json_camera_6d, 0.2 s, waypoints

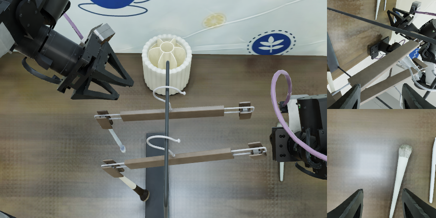R 266 65 757, -5 -6 100, 100 -5 5, 40. L -78 -37 595, 80 46 40, 59 -44 -68, 44. Camera 808, 0 -48 -88
{"right": {"position": [0.266, 0.065, 0.757], "rotation": [-0.048, -0.997, -0.062, 0.998, -0.051, 0.047], "gripper": 0.040}, "left": {"position": [-0.078, -0.037, 0.595], "rotation": [0.132, -0.773, 0.620, 0.591, -0.441, -0.676], "gripper": 0.044}}

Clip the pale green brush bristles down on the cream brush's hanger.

{"right": {"position": [0.284, 0.092, 0.795], "rotation": [0.078, -0.991, -0.105, 0.995, 0.083, -0.046], "gripper": 0.039}, "left": {"position": [-0.065, -0.032, 0.552], "rotation": [0.285, -0.895, 0.343, 0.553, -0.139, -0.822], "gripper": 0.044}}
